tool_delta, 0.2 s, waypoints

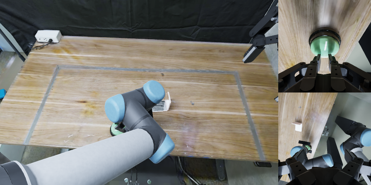R 228 255 195, -14 99 -4, 29 0 -96, 85. L -91 725 294, -49 87 -5, 9 0 -100, 18. Camera 794, 0 84 54, 100 0 0

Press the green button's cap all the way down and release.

R500500500500500500501 L502500503500499500491
